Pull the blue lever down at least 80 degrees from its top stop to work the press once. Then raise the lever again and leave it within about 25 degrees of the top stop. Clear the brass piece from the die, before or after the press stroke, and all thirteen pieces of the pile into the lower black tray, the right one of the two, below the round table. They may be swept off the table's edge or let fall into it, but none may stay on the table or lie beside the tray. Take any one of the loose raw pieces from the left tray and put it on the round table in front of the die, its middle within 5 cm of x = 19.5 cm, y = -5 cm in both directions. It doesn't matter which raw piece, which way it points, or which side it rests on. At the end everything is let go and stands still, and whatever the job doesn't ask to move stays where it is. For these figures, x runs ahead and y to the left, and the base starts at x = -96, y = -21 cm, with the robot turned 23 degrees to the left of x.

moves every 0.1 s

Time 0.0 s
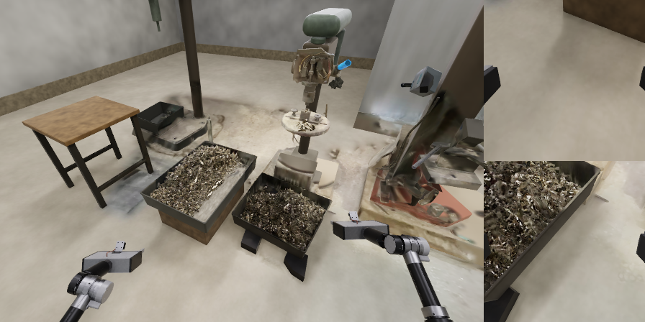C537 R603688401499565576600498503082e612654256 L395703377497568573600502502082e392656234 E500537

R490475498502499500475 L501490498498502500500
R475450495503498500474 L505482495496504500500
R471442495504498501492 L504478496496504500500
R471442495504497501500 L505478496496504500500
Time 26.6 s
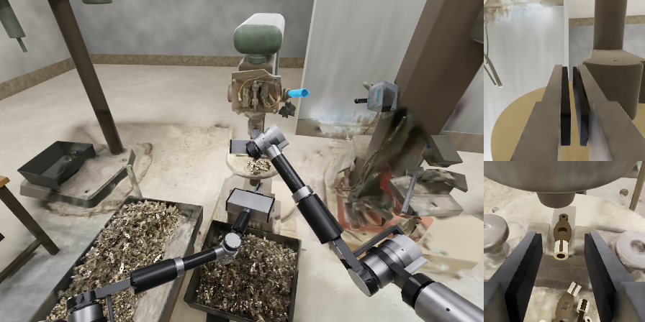C537 R515620436507550586600499492023e564614308 L520655418534512593406499534003e422631299 E500537

R500504501e504499503
R500500500
R500500500
hold
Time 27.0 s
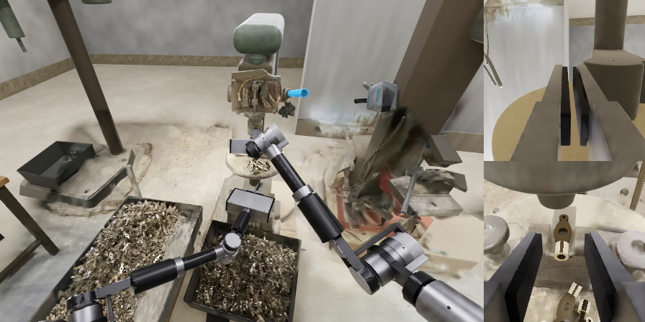C537 R514620436507550586600500492023e565613308 L520655418534512593406499534003e422631299 E500537

hold
R500502499
R500504499
R500503499
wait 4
R500502499
R499503498
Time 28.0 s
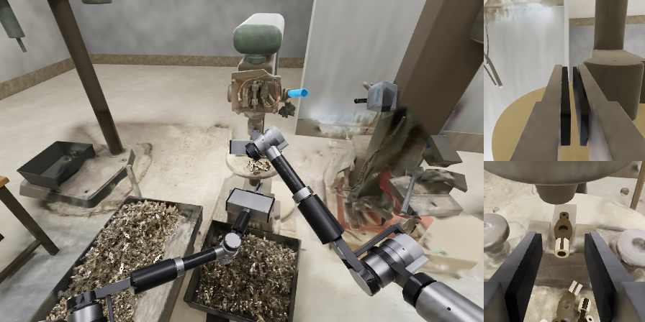C537 R514620436507550587600500492023e565614308 L520655418534512593406499534003e422631299 E500537

R499503499
R500501500500500501483
R500500500500500501483
R498504498
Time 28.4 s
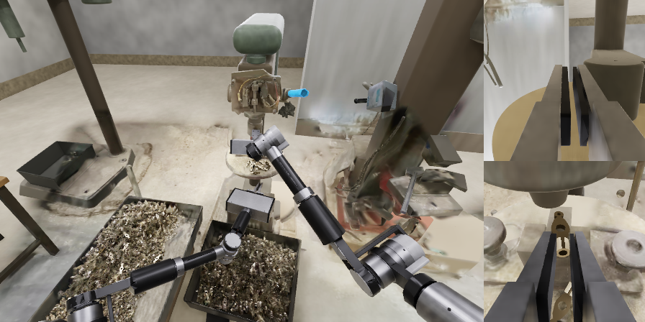C537 R515620436507549587600500491007e566614308 L520655418534512593406499534003e422631299 E500537

R494509495
R498502497
hold
hold
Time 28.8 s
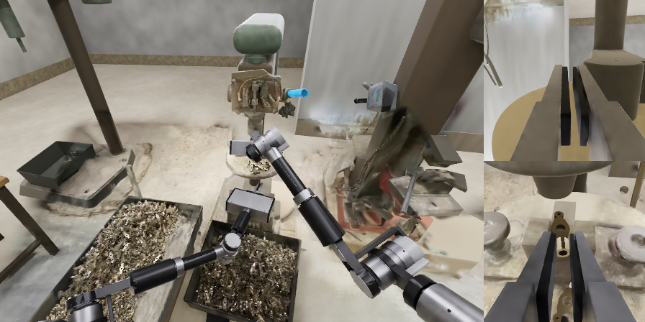C537 R514620435506549587600501492007e566615307 L520655418534512593406499534003e422630300 E500537

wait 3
R499493490 L502499507
R499485480 L504498515
R497492464 L505497517
R495502450 L505496517e518493501
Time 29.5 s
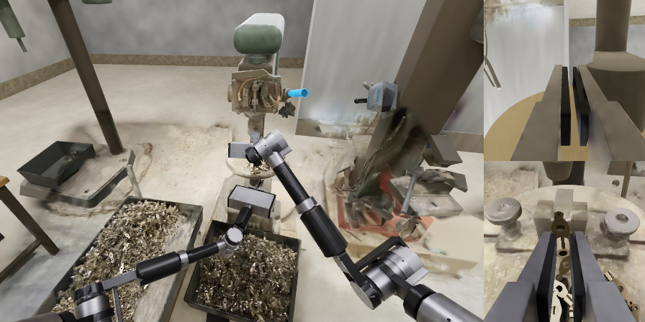C537 R513617423507550586600501492007e566620303 L522654424534512593406499535003e426627302 E500537

R494511447499499500500 L505496517e518493500
R493515448498499500500 L504498517
R494523455497500500500e511520484 L505496517
R494528463e515517488 L504496518
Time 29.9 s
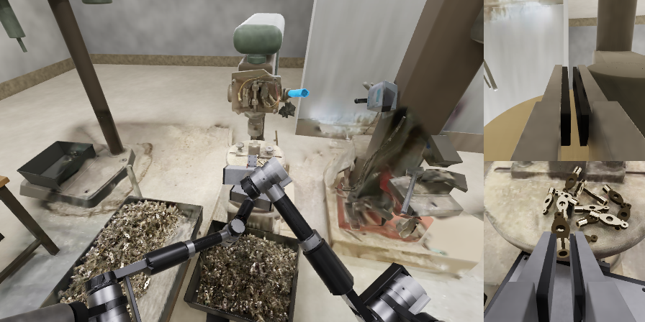C537 R511624403506553585600501493007e568631294 L524654430534513593406499534003e432622305 E500537

R497531481499499499500 L503496510
R500536495 L501497502
R501521499499501500512
R502506500499501500512e503499503
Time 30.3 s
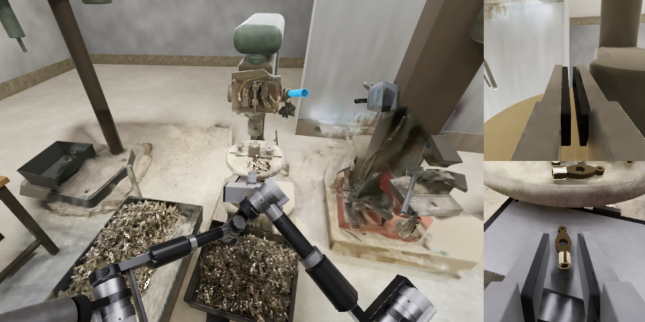C537 R511637398506554584600500492017e572636290 L525653433534512593406499535002e435618307 E500537

Re504498504
hold
hold
hold
R501486498498500500500
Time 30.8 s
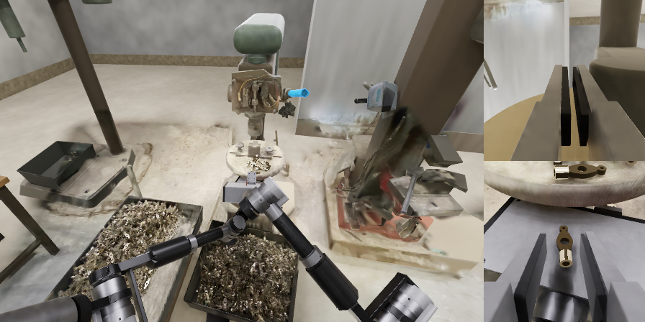C537 R511637398507555583600499492018e572635291 L525653433534512593406499535002e435618307 E500537

R502472496496500500500
R502466496496500501500
R502465496496500501500e499481521
R501479498e502487515 Le503503497
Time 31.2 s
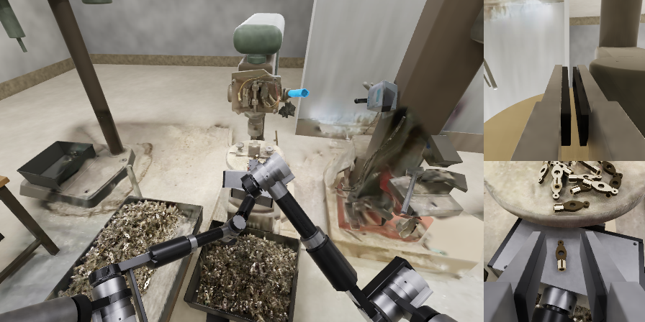C537 R511623396506560580600501492018e570629297 L525653433534512593406499535002e435618307 E500537

R500492501 Le503503496
hold
hold
hold
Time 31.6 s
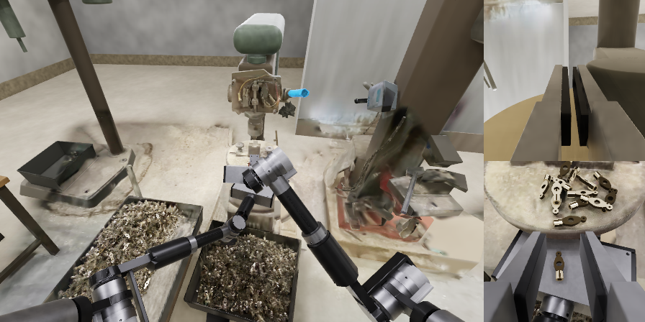C537 R512621397506559580600501492018e570628298 L524653433534512593406499534002e435619306 E500537

hold
hold
hold
hold
